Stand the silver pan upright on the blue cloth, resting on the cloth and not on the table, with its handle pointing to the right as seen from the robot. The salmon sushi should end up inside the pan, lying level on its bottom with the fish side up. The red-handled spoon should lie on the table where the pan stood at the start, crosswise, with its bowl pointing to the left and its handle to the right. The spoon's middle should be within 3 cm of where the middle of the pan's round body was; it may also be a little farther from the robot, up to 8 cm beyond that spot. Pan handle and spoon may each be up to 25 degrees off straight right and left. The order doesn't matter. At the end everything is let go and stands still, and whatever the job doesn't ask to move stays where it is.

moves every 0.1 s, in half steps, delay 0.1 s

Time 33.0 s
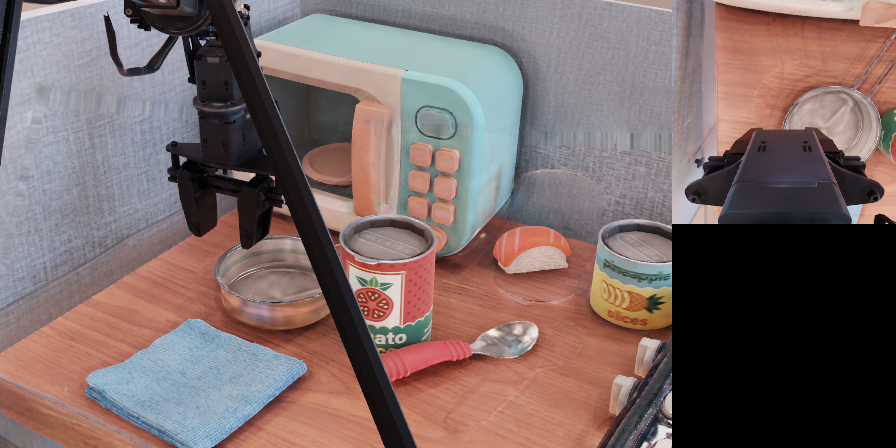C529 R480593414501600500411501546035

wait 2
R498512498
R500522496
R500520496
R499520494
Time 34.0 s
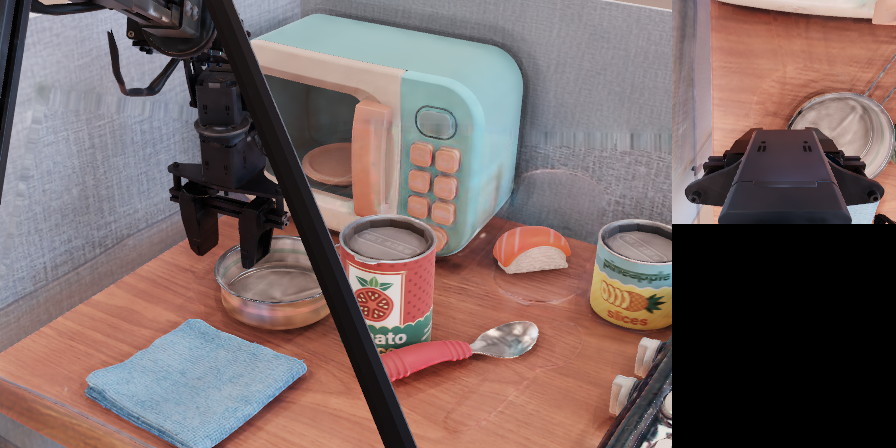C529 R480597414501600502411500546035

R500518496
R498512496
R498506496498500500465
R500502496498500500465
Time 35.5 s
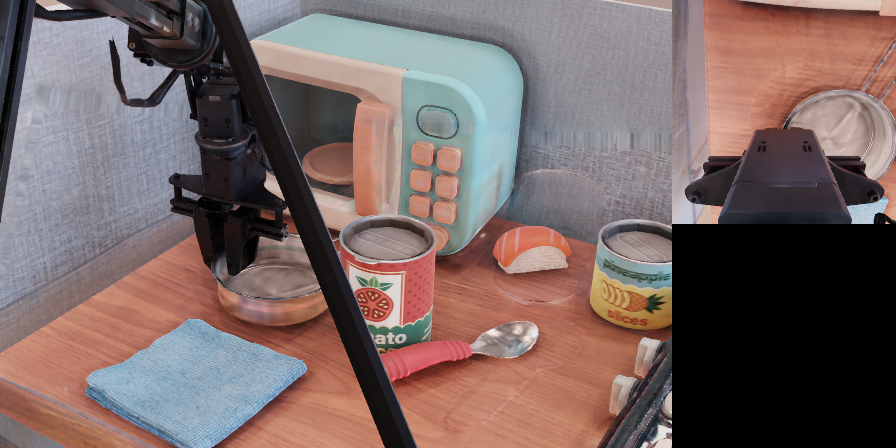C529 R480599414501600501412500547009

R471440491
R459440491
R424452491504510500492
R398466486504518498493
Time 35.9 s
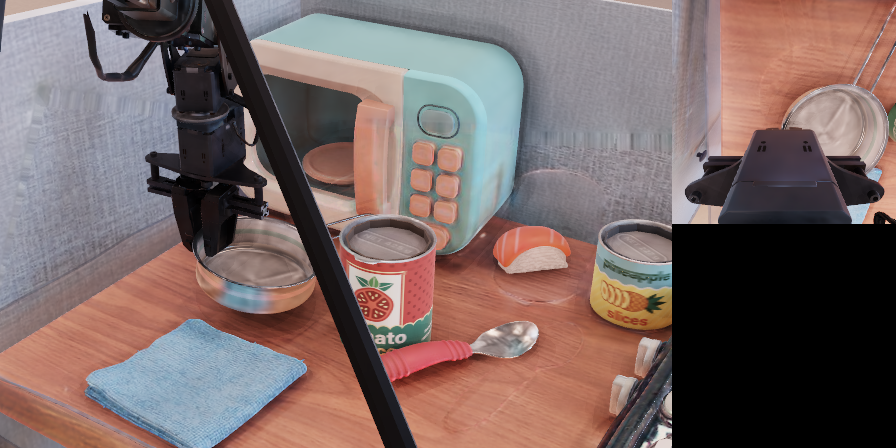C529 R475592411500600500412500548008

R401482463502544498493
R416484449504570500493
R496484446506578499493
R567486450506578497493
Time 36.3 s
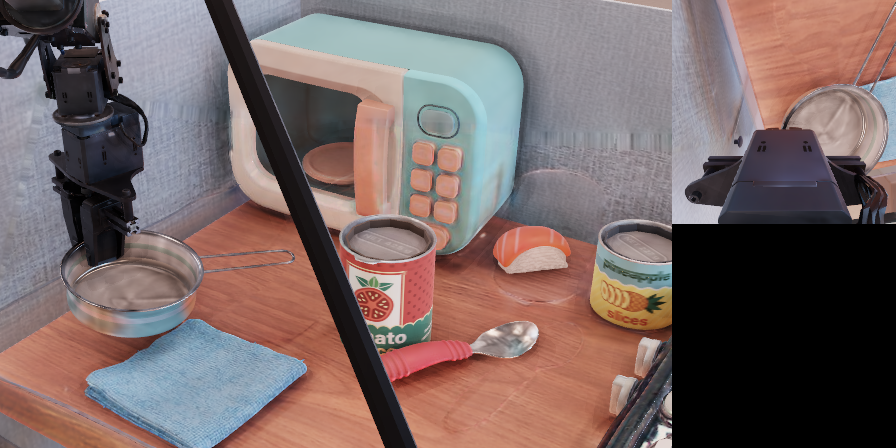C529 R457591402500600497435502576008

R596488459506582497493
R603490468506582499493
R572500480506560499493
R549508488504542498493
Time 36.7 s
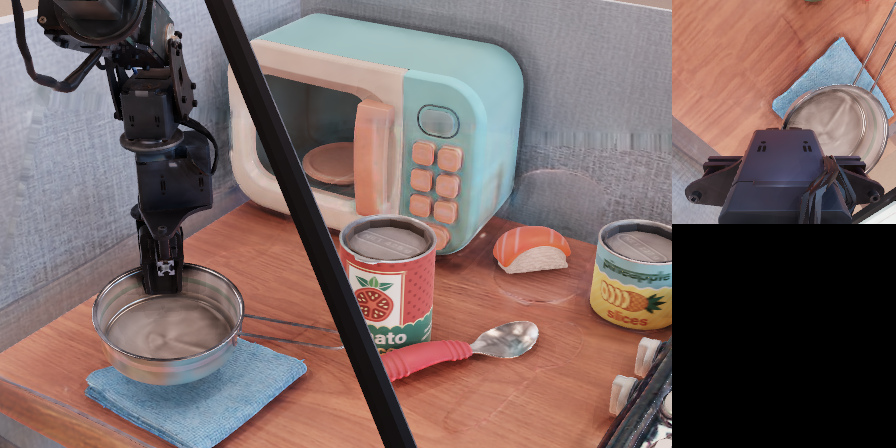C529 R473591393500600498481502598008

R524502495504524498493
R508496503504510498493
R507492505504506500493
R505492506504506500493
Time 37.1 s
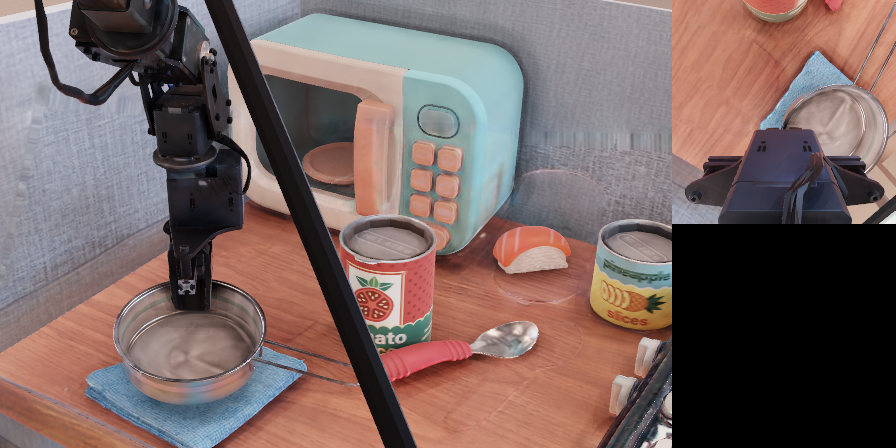C529 R476593391500600498493502600008

R507492505504506498493
R507494505504504498493
R505494506
R502494504
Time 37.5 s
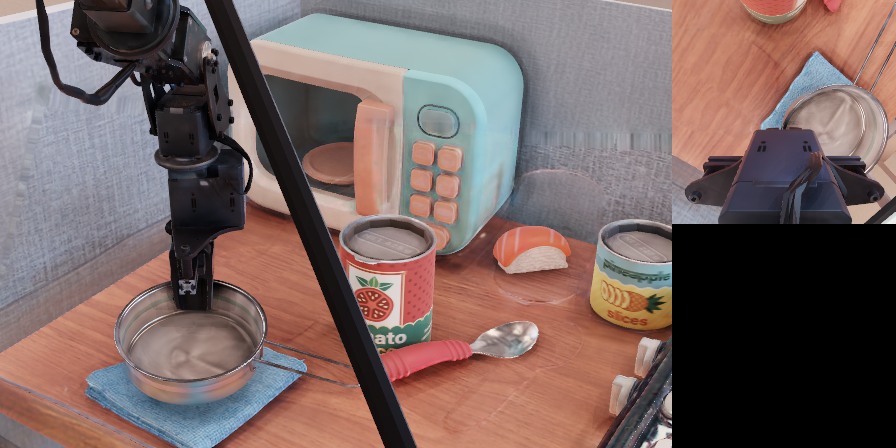C529 R477593391500600499495501600008

R502494502
hold
hold
hold
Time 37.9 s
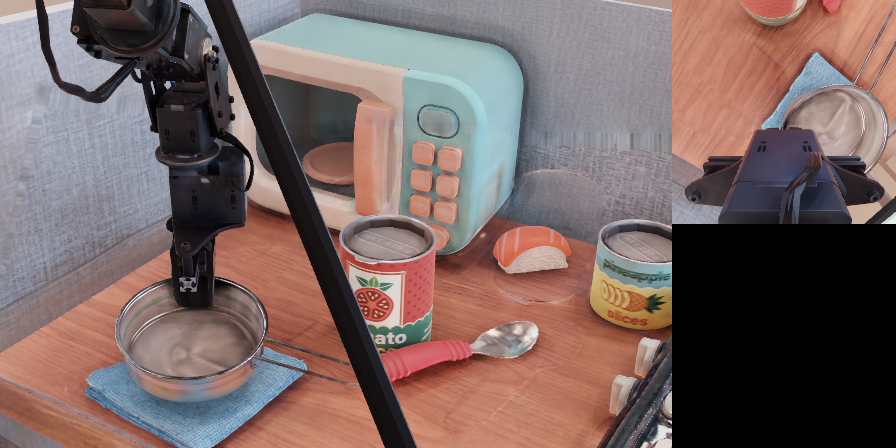C529 R477592391500600499495501600008

hold
R504510500500510500493
R506518499500516500493
R508520497498514500493
R504516496496508502493
R502516496
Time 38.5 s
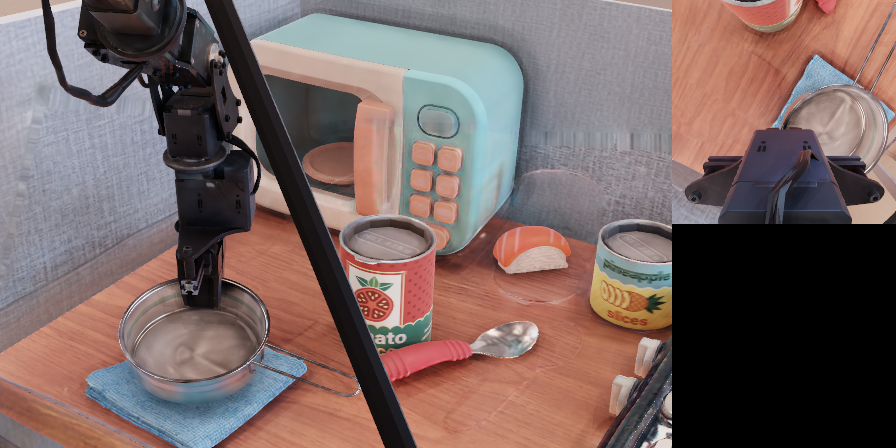C529 R478593392501600502505498600008

R502520496
R500520496498502500493
R500518496
R500520496
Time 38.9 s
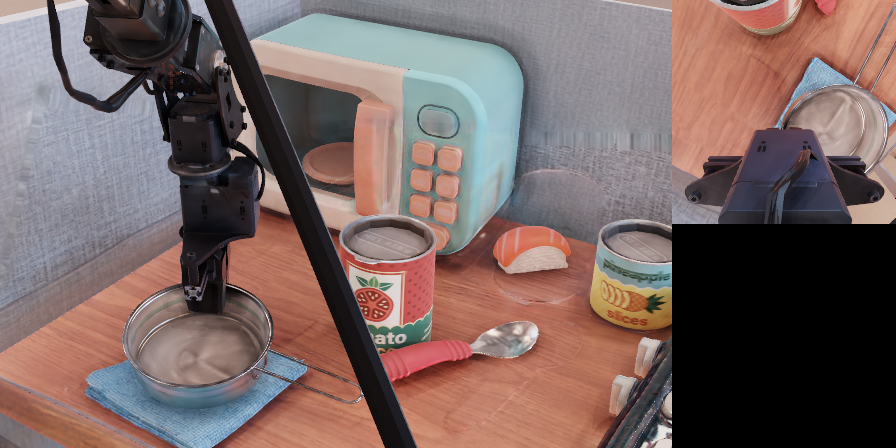C529 R479594392501600502506498600008

R497524494
R497522494496500500520
R497518494496498500520
R499516492494500501514
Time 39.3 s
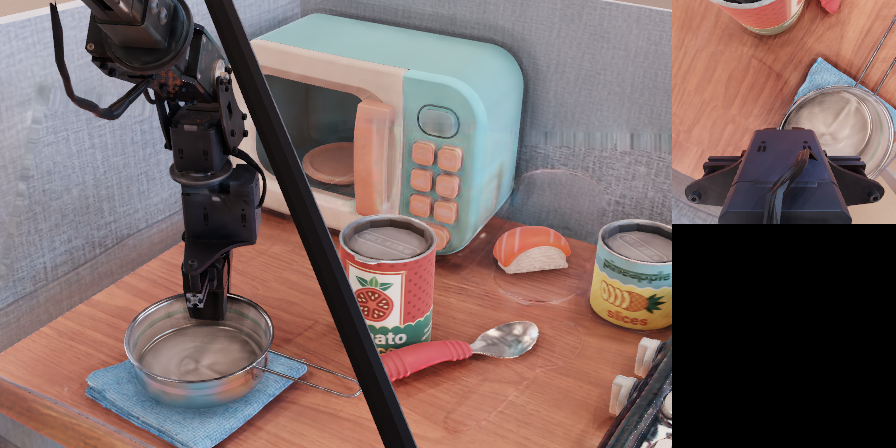C529 R479596393501600503506497600012

R500508496
R500508496
R498506496
R500504496
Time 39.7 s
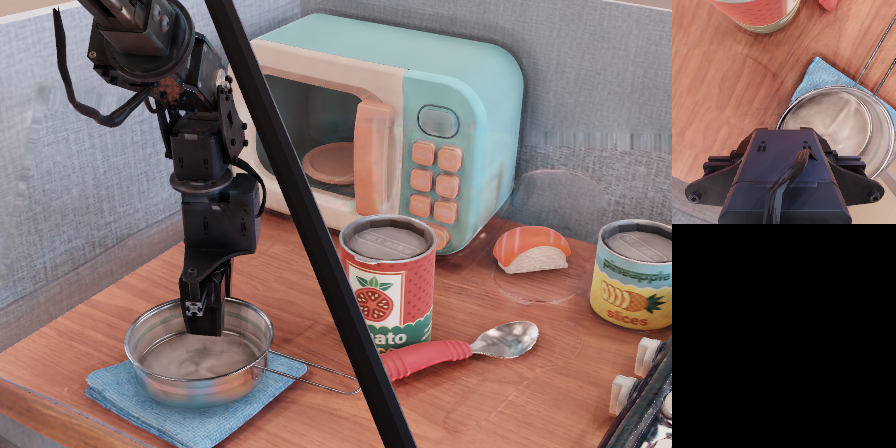C529 R479597392501600501506499600026

R498504496
hold
hold
hold
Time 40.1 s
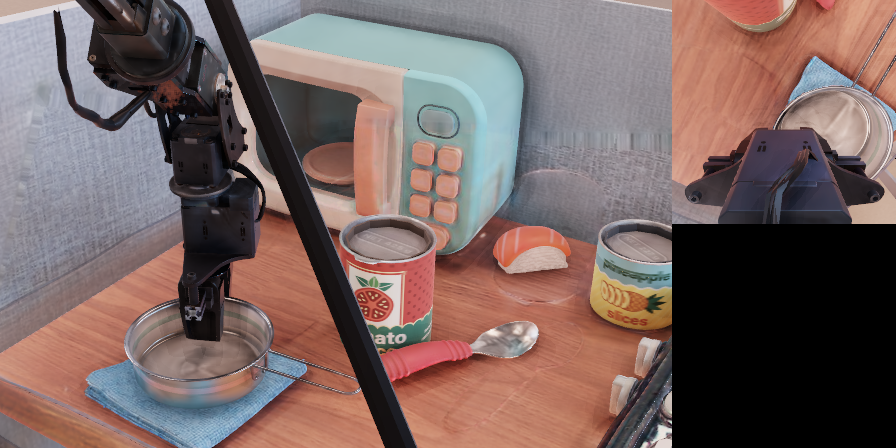C529 R479598392500600500506500600026

hold
R502482504
R503466506
R501456506
R500450502
R501462506
R500482504
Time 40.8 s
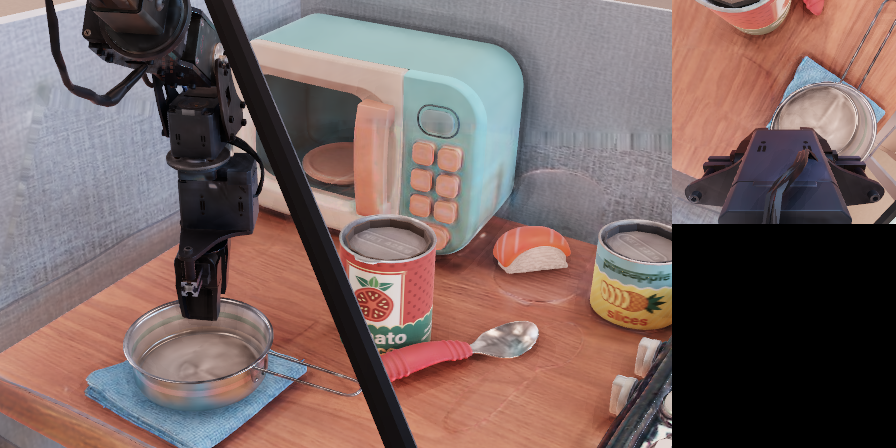C529 R478592391500600499507501600026

R500492502
R500490504
R502492502
R500492502
R500494502
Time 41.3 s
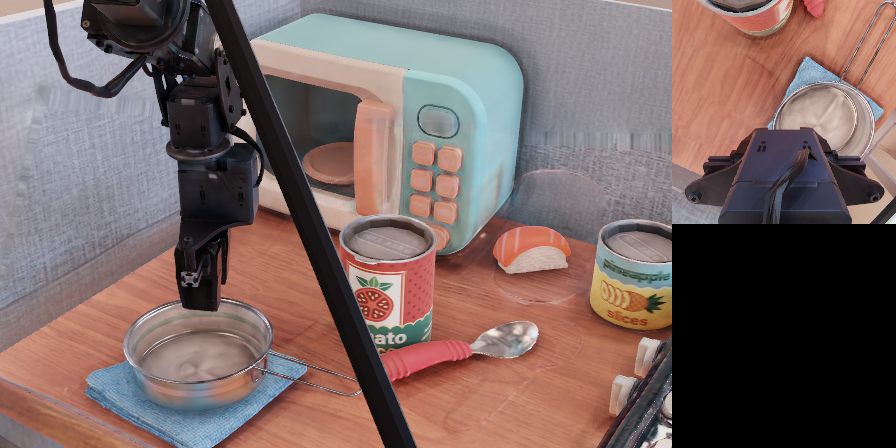C529 R479591391500600499507501600026

R500496502
hold
hold
hold
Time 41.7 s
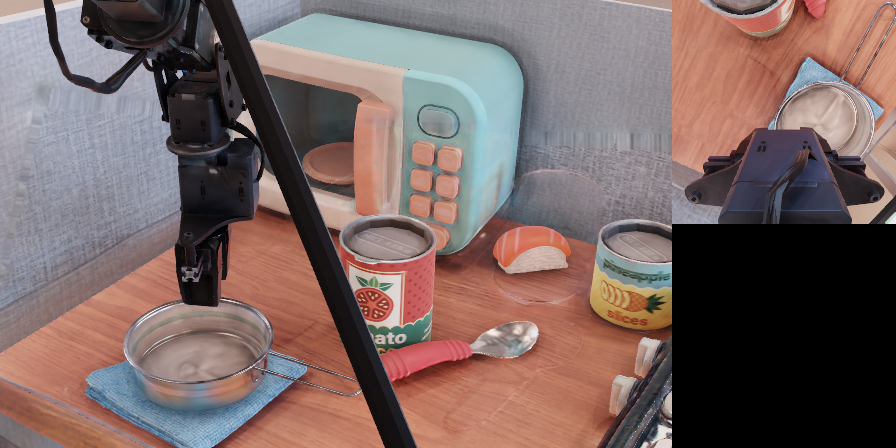C529 R479591391500600499507501600026

hold
R512482497
R522464495502498498500
R538450500506498495513
R546446501506498497513
R575458501508498497515
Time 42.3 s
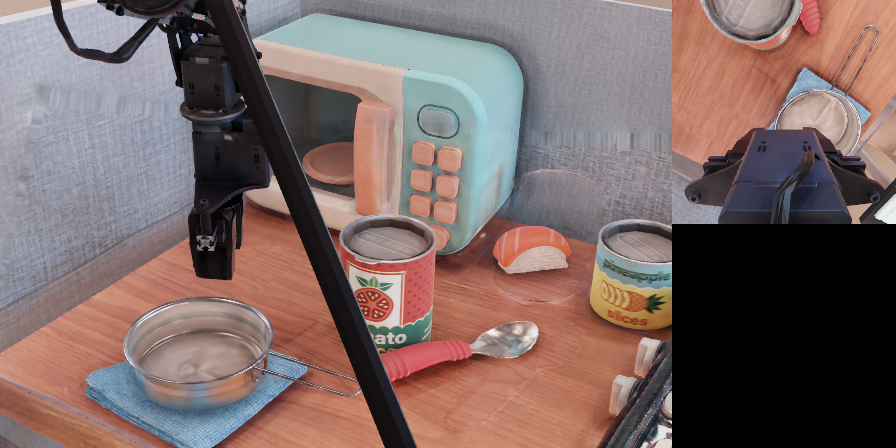C529 R482583391501600501505499600035

R599470503510500497509
R617484505509504495505
R622496510509502495500
R623508516507502495500
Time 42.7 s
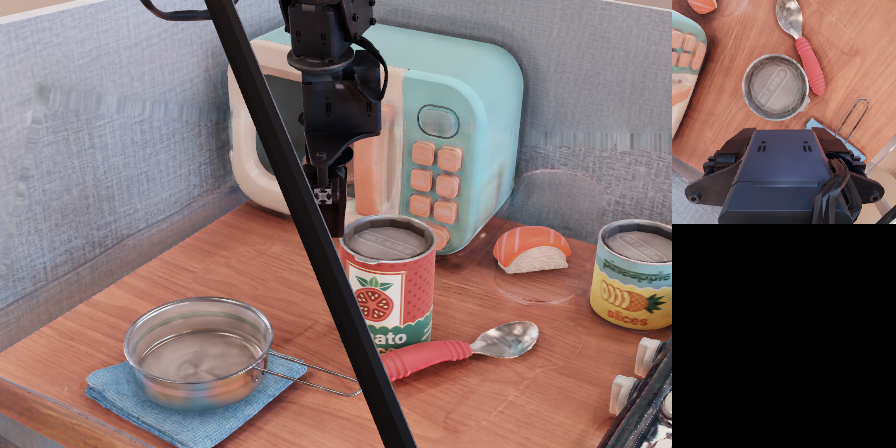C529 R499576392504600508502492600047

R624510524509502493500
R615518537509498493500
R604526548509496493500
R584540563510496497500
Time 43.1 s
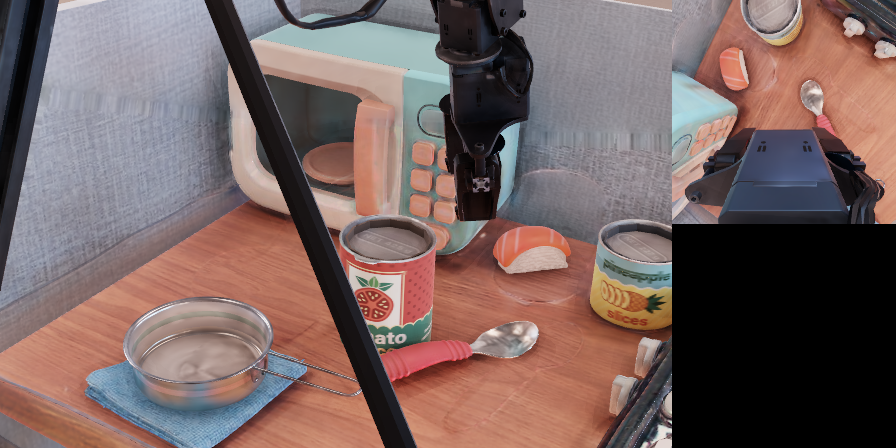C529 R523576398511598515499485599047

R569548575510496497500
R543562576506496499500
R522572568
R509566547
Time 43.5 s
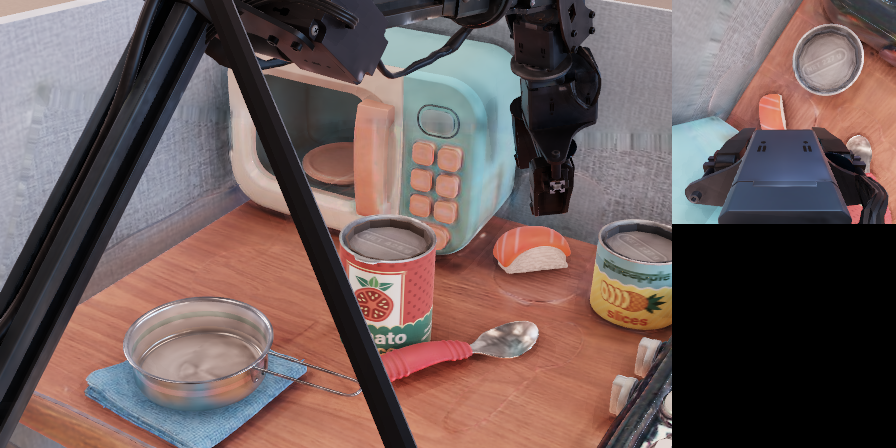C529 R539583414515596523495478597047

R503554530
R498530514
R493516507
R492508503
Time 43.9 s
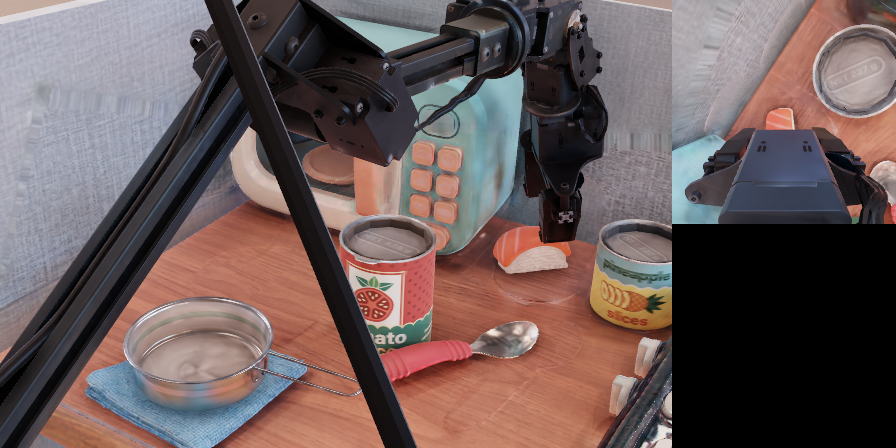C529 R541591418515596522495479598047

R494506503
R494508503
R494508503
R496504502
R496504502
hold
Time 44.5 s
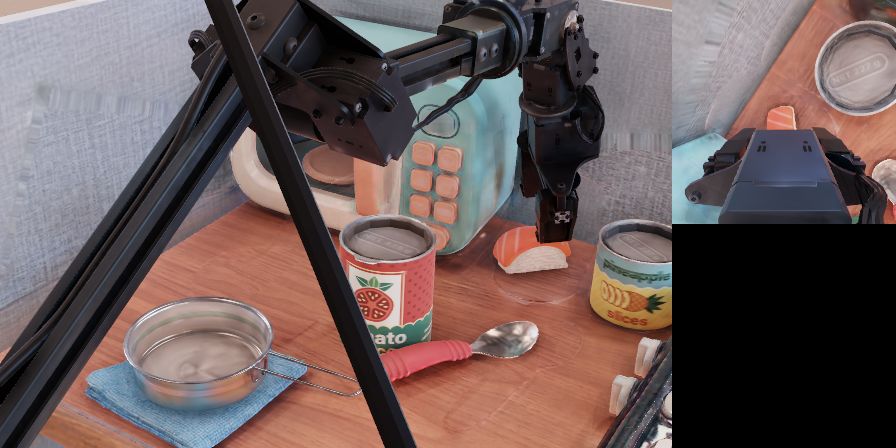C529 R541591418514596522495479598047

hold
hold
hold
hold
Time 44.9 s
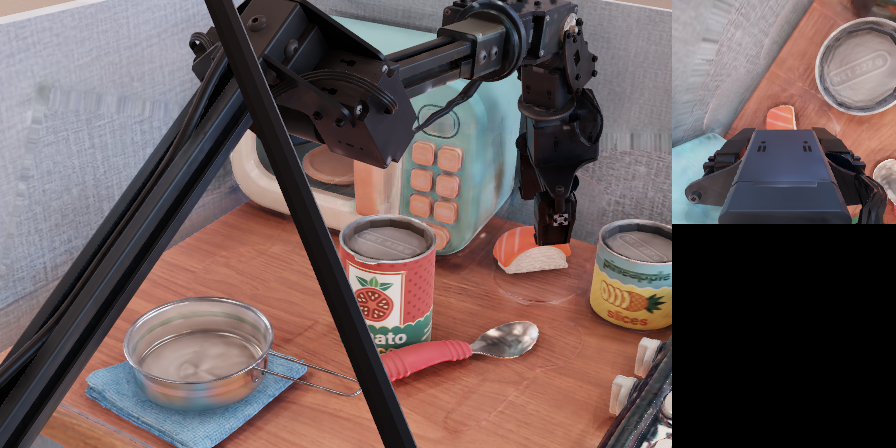C529 R541591419514597522495479598047

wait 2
R501514508
R506528513
R503524512
R498524504
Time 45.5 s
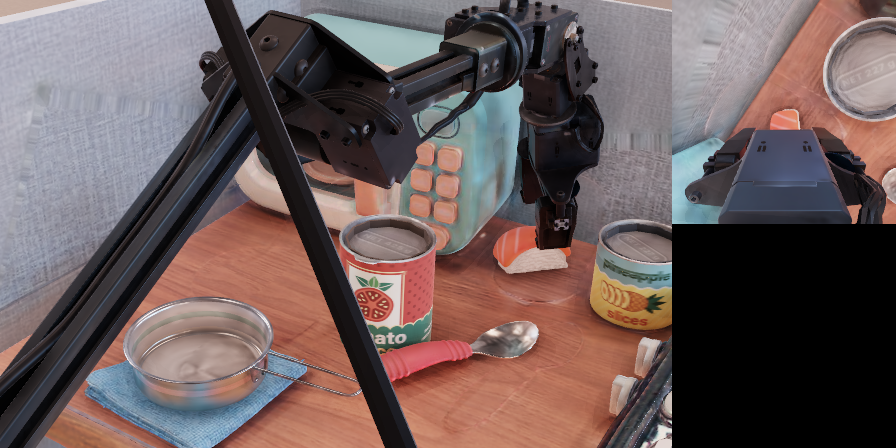C529 R541594420514597522495478598047

R498520502
R500518502
R500518504
R500520504
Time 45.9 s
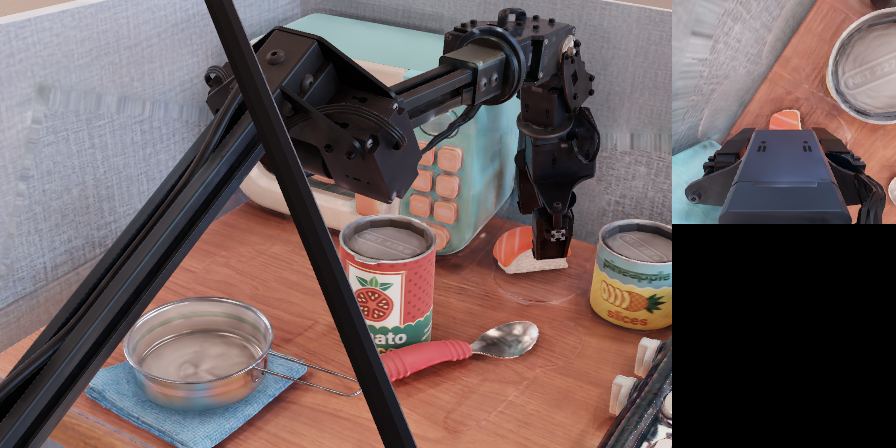C529 R541596421514597522495479598047

R500514502
R500510504
R500514504
R500516502
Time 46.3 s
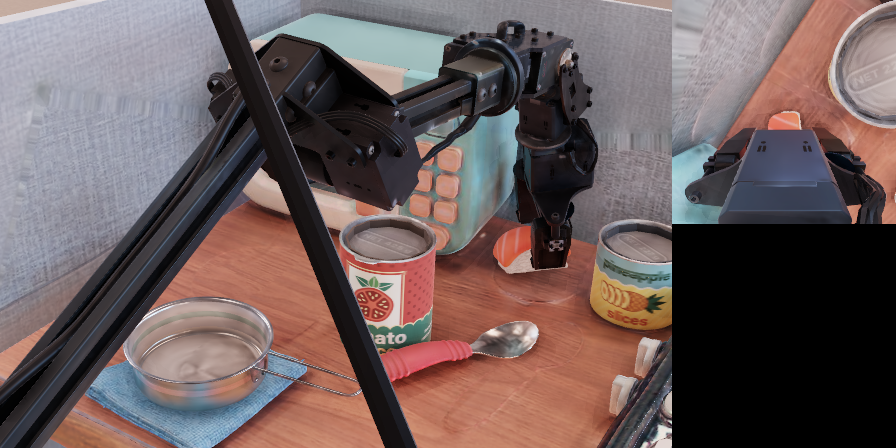C529 R541599421514597522495479598047

R500510502502500498460
R500504502502500498460
R502502500502500498467
R502502500502500498471
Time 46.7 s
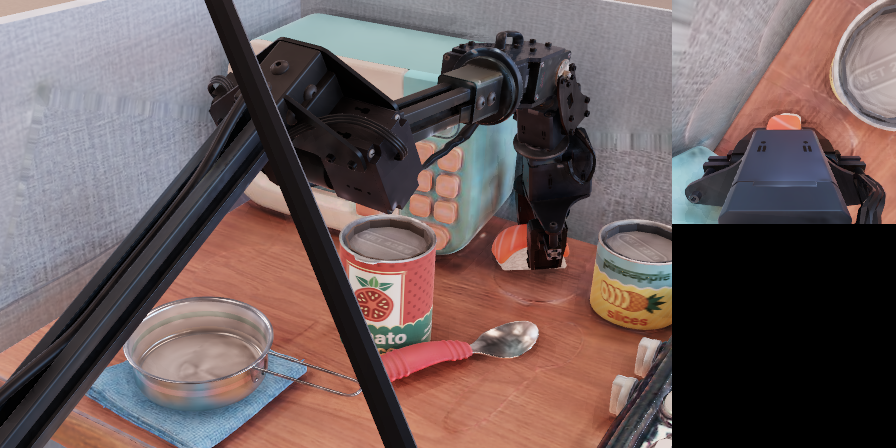C529 R541600421514597522495478598030

R502504500500500500471
R502502500500500500471
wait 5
R505476491
R510454479
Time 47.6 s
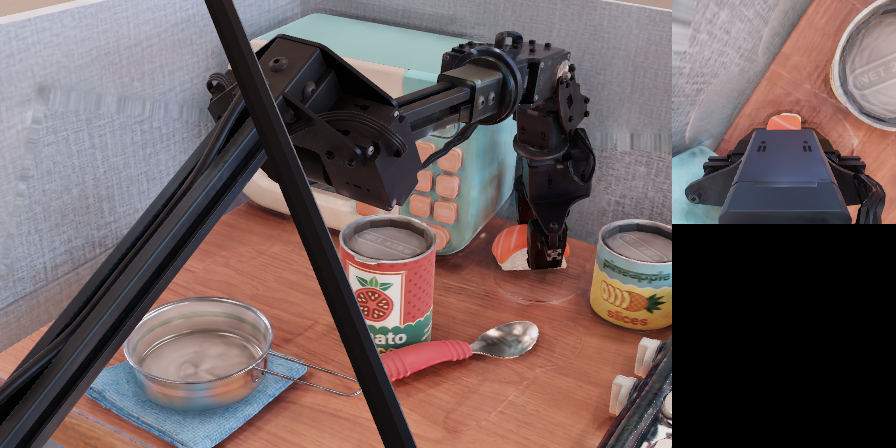C529 R541600421514596522495478597030

R505440471
R499428472
R495424460
R492422451
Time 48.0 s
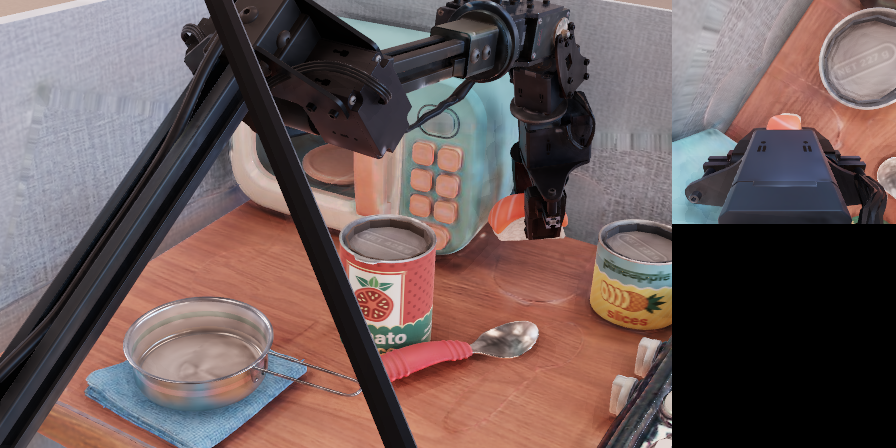C529 R539591418514596523494478597030

R483424436500502498490
R471430425498502498490
R447442426496500496490
R429454430496500496490
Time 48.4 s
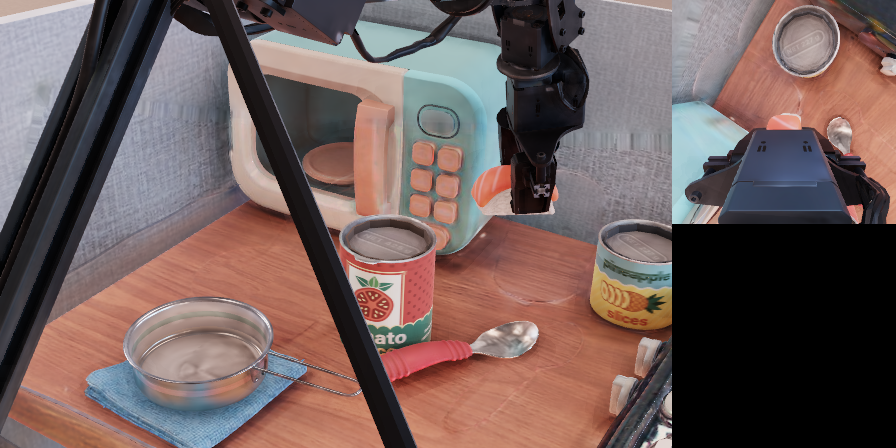C529 R533579405512597520495481598029

R413468440496500496490
R407476448495500494490
R393484464496498496490
R388490473
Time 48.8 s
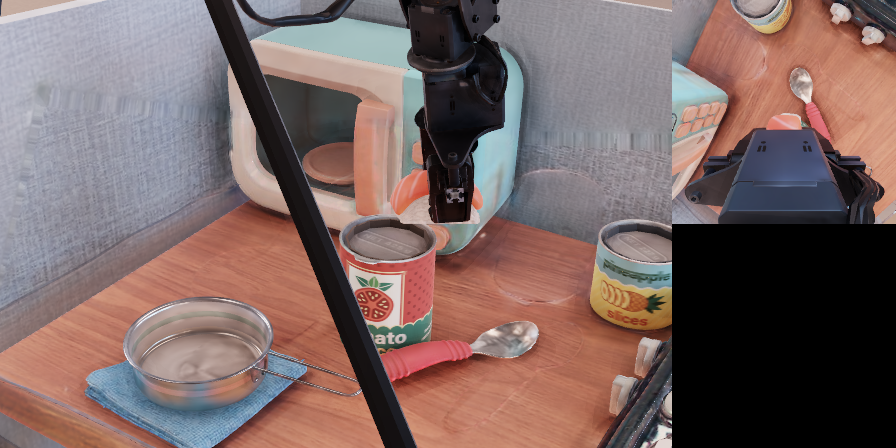C529 R519575394512598516498484599029

R387496479498494496490
R389498481496494496490
R393512476496496496490
R402526471498494496490
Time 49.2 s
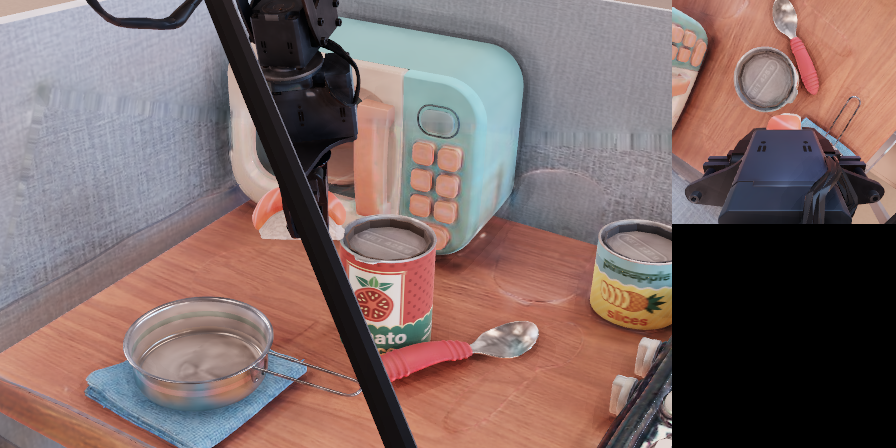C529 R494576389512599512500488599029

R426546470500494498490
R447558474502494498490
R472550481
R485538490
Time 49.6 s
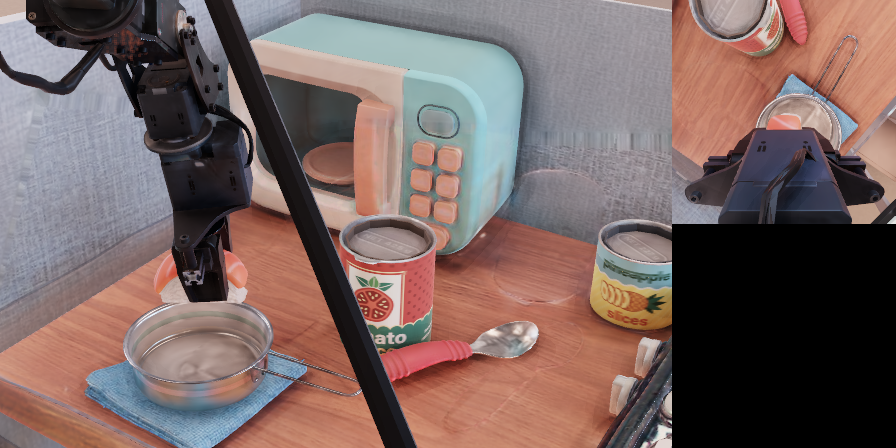C529 R480585384513598513499488599029

R496520496
R500508496
hold
hold
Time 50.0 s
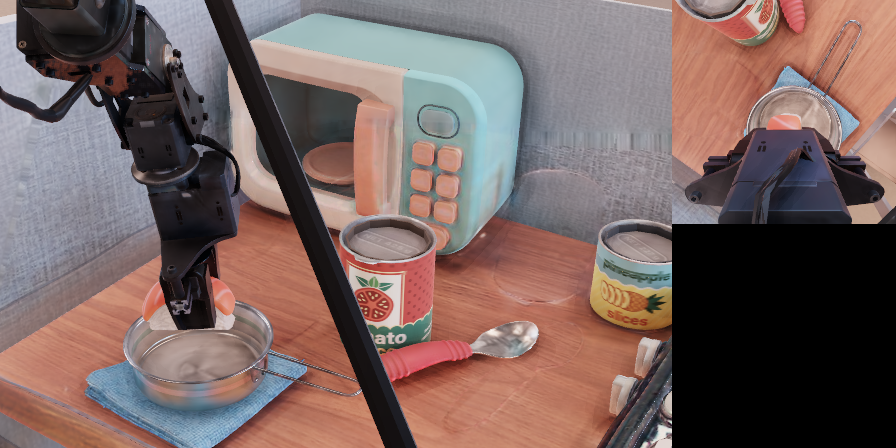C529 R479589383513598512498488599029

hold
R508514499
R514526498
R511524495
R509520495
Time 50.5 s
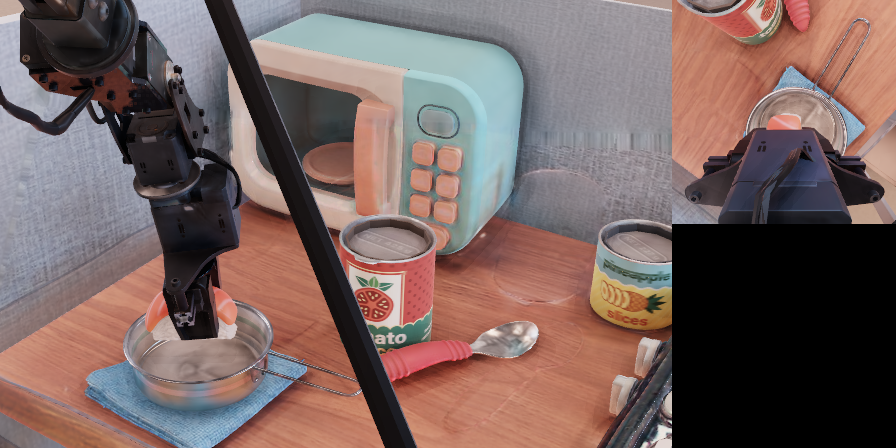C529 R479591384513598513496487599029

R508518497
R508518497
R506518497
R504512498
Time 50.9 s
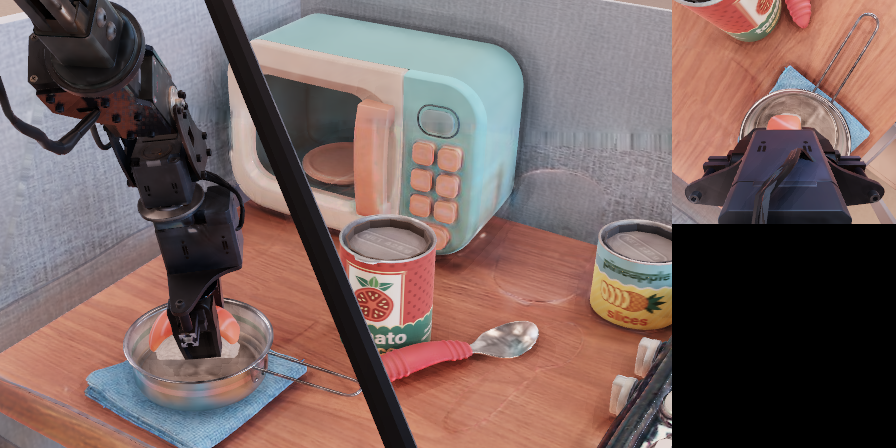C529 R479595384513598513495487599029

R506512495
R506514497
R504514496
R504508496498502500515
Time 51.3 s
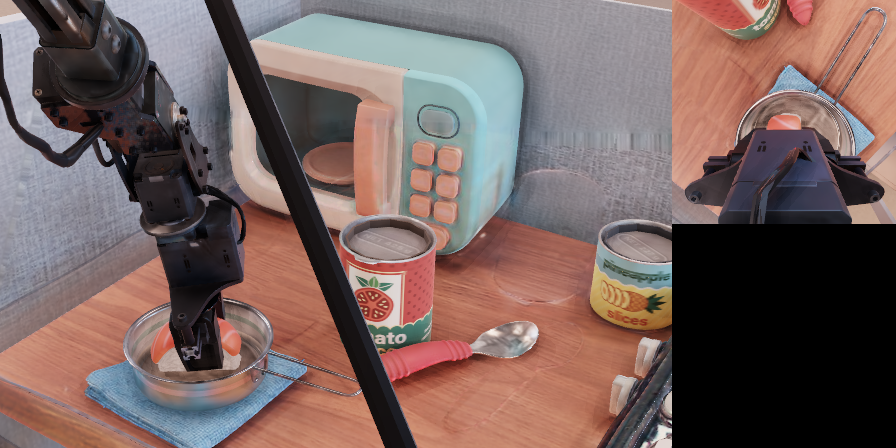C529 R479597384513598513495487599029

R506502497500502500515
R504502496498500500512
R506500497
R504502498
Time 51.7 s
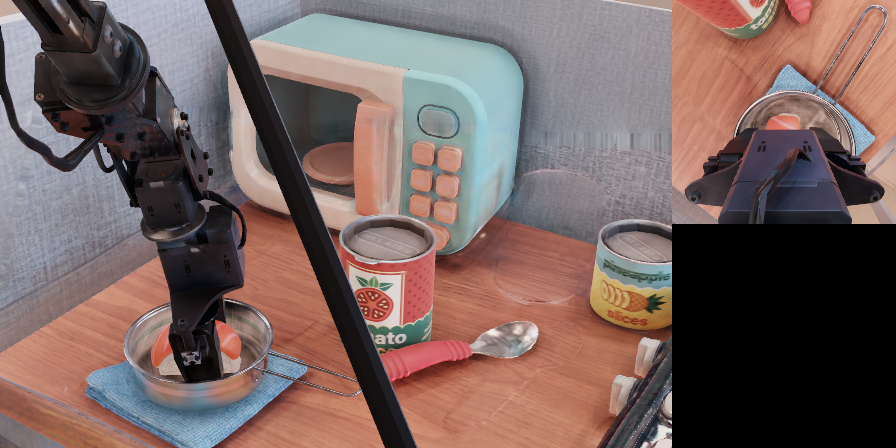C529 R479598384513598513495488599043

hold
hold
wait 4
R494474505
R489448509498502498500
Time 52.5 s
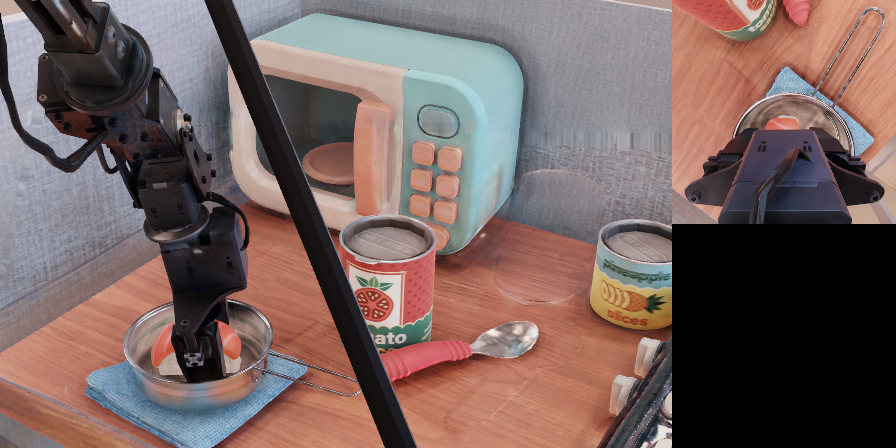C529 R480598383513598512496489599043

R501434508500500500500
R515430508504498504500
R540432501501494508500
R563432501501494512500
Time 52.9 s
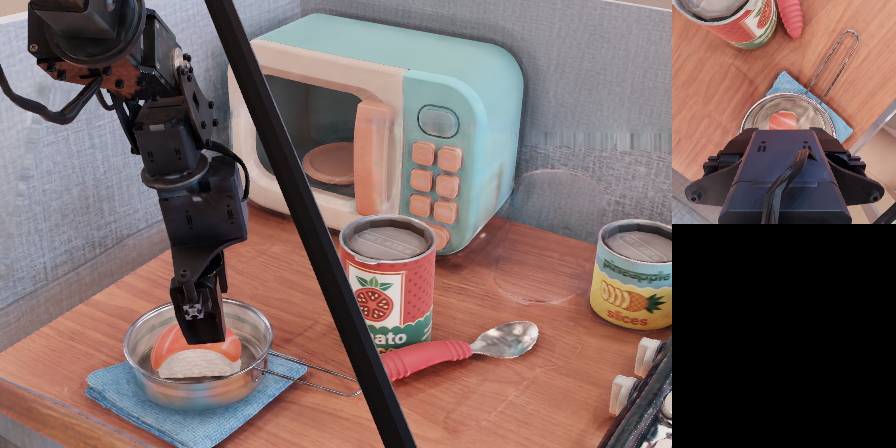C529 R481588382512599508492493599043

R593448499499498512500
R607466500497498510500
R615480499495500511500
R617488499495500511500
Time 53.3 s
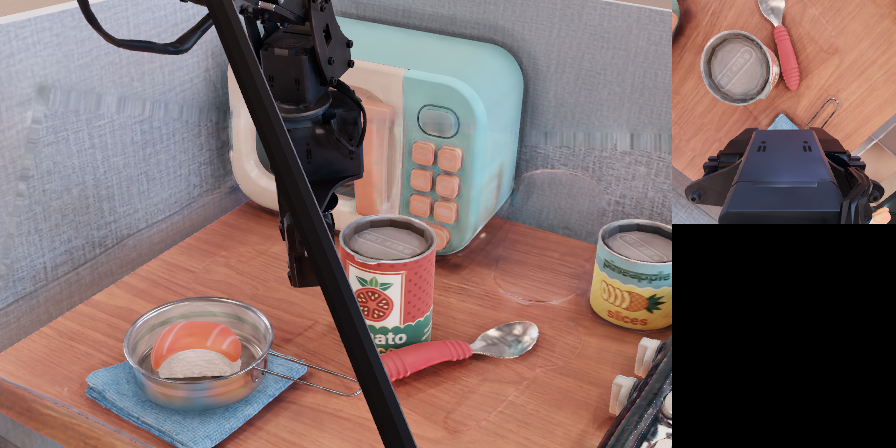C529 R496579382506600507486494599043

R615498505495498511500
R614504511493496513500
R594528527494492515500
R575548540493490513500
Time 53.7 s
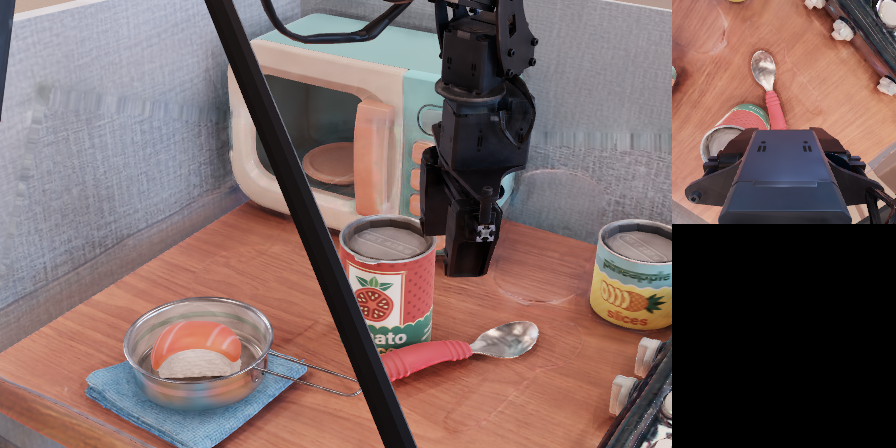C529 R521579384497600501481499598043

R533564541495492511500
R501572540497496508500
R483556526
R479540512
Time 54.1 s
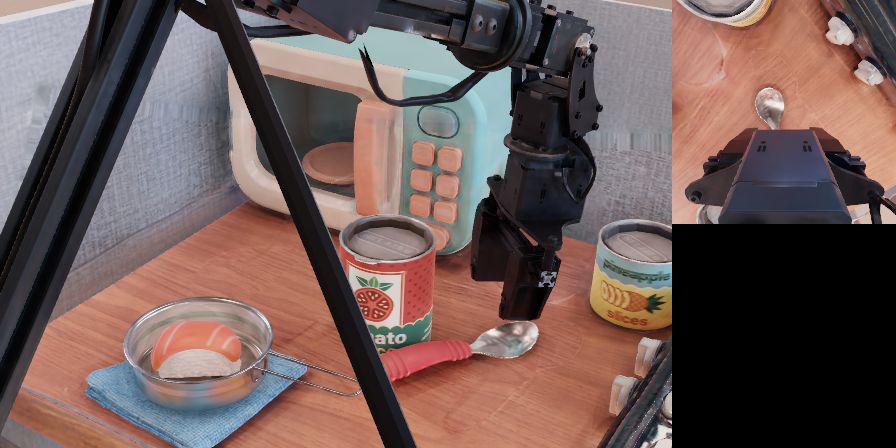C529 R528591388490599495477503597043

R483518508
R487504508
R493498509
R495498509
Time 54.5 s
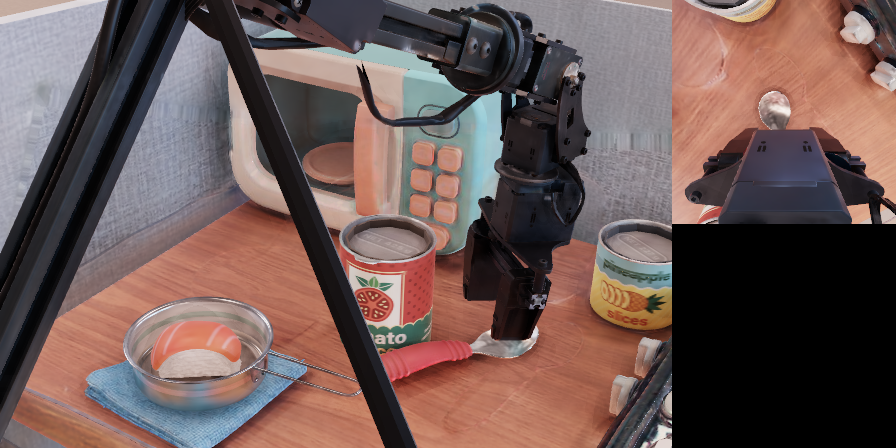C529 R527595389490599496476502597043

R493498509
R495498509
R497498506
R498498504
hold
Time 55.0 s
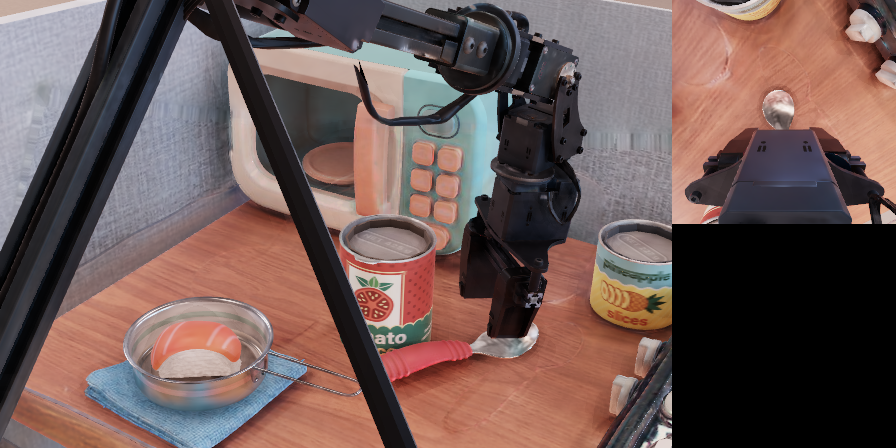C529 R527595390490599496476501597043

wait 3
R494518501
R490534503
R492526501
R493526495
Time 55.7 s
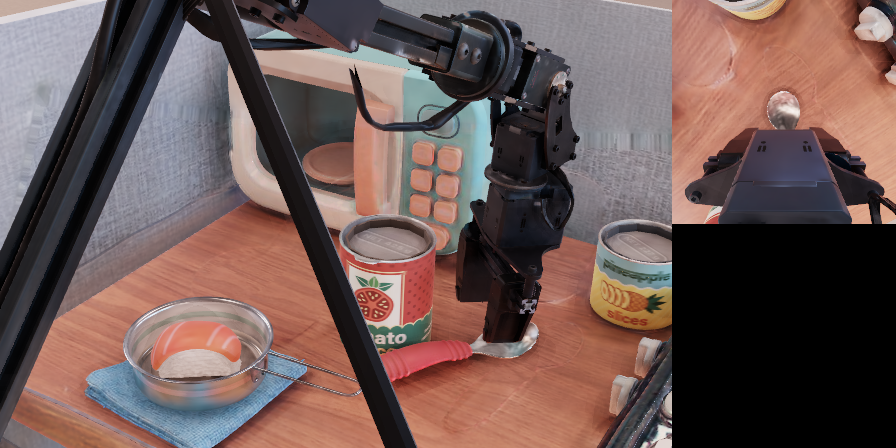C529 R526597391491600498476500597043

R493530491
R495528491
R495520494
R499508492
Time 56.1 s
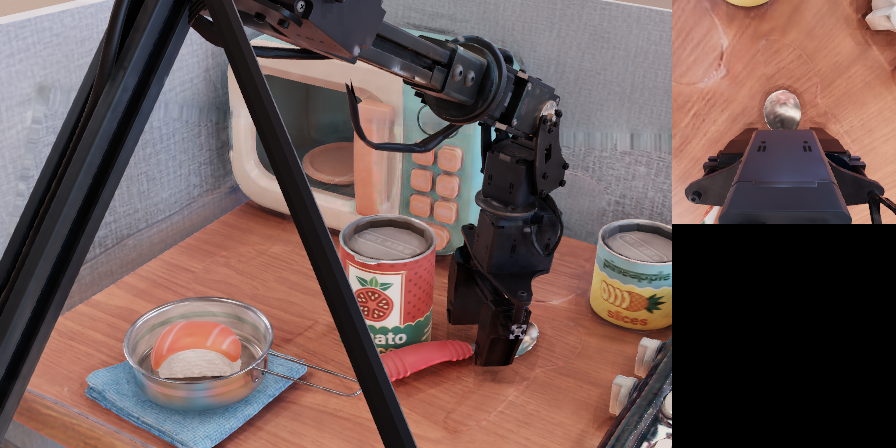C529 R525601390491600498476500597043

R502504486
R504502483
R505500487
R501500488
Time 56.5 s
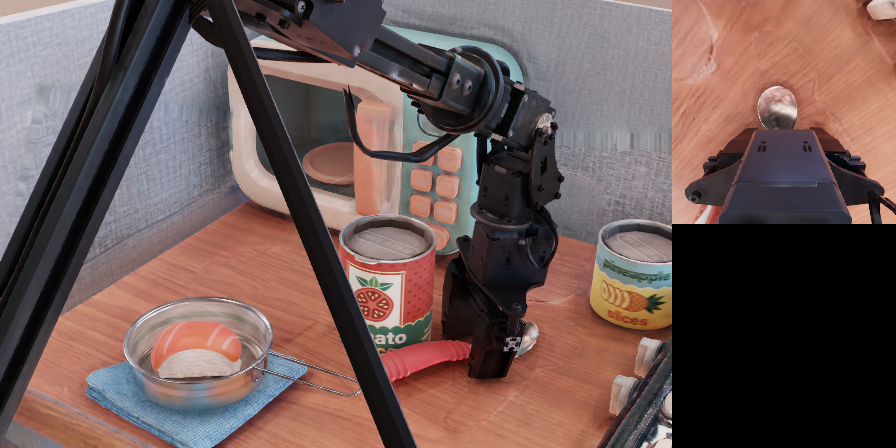C529 R524602389490599497476501597043

R498500484
R499500488
R503500492500500500460
R505500493500500500460
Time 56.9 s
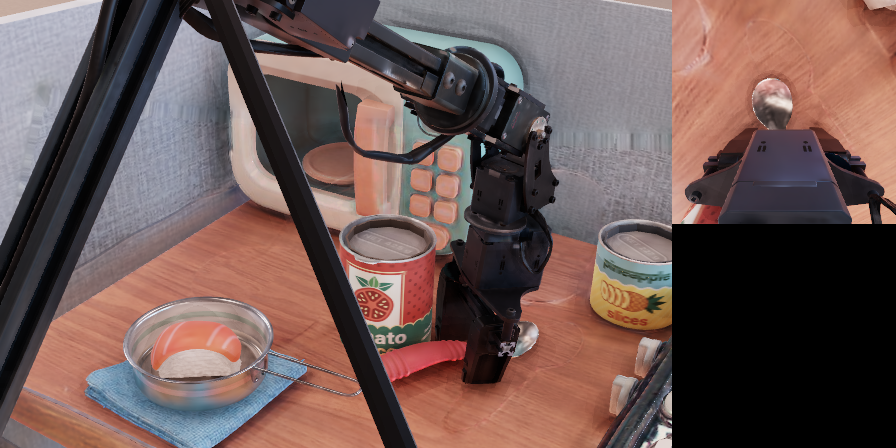C529 R523602388490599497476501597036

R505500493500500500471
R506500495500502500483
R504502496500502500483
R504500496500500500483
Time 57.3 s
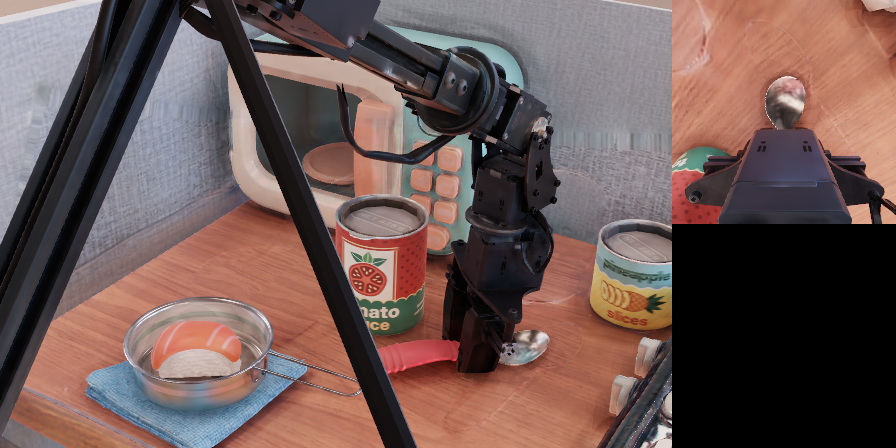C529 R523602388490599497475501597017

hold
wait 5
R504476500500498500490
R506452499500494500490
R504436500500478498490
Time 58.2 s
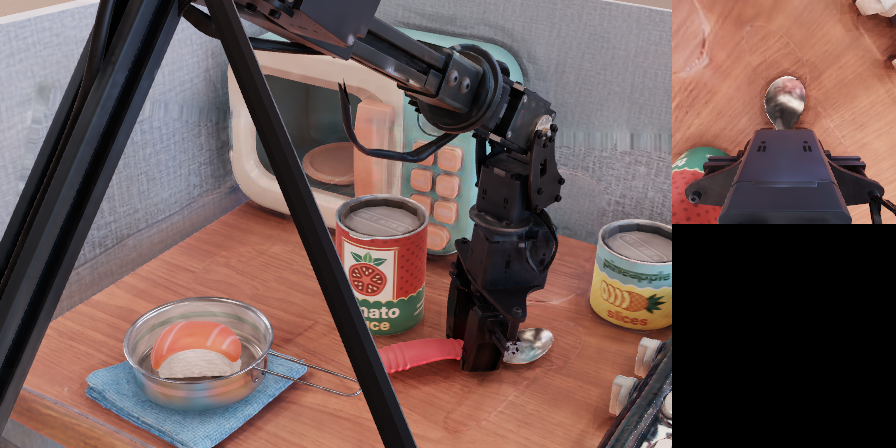C529 R523601387490599497474500597017

R500434496500464498490
R493430505502442498490
R483432510500424498490
R478444515498418498490
